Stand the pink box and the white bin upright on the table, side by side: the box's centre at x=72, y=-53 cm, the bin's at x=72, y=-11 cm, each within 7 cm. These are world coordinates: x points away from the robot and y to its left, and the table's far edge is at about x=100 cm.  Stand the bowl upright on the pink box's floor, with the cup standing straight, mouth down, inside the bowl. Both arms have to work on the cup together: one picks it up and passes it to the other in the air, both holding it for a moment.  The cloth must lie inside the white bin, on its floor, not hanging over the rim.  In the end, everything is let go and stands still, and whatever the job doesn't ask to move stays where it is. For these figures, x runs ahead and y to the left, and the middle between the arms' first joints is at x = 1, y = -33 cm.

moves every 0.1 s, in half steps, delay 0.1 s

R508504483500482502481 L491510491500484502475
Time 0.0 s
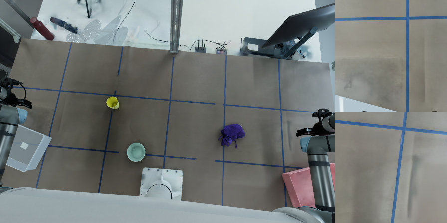C576 R697777284495599489600505502087 L290770327496600493599503490087

R515510466500464502481 L482518480500468502475
R525516445500442504462 L471530467500446504460
R532520431503426506462 L462540455503428506460
R537522420503414506460 L457546448503416506465
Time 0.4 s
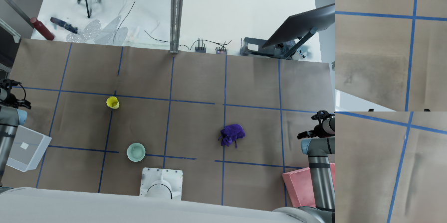C576 R699779281495599489599506515073 L289772325496600493600504501066

R540524414503408506468 L453550444503410506474
R542524410503404506475 L450552442503408506487
R542526408503402508487 L450554442503406506489
R542526408503402508492 L450554442501406506500
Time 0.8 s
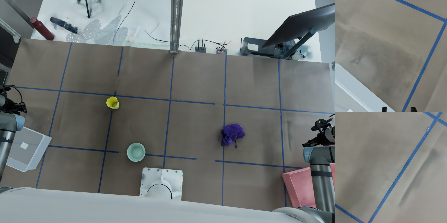C576 R704782270497599488586508550041 L283778319496600493593506537036

R542526408503402508500 L450554442501404508500
R542526410503402508500 L450554440501404508500
R542526410503402508500 L450554440503404508500
R542526410503402508500 L453550444503412506500
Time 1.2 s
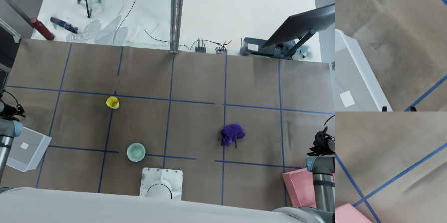C576 R709785259499599488559510580036 L277784312496600492571508570035

R542526408503402508500 L457546448503418506500
R542526408503402506500 L468534463500442504500
R541526406503402506500 L480522476500462502500
R540526412503408506500 L489512485500478502500
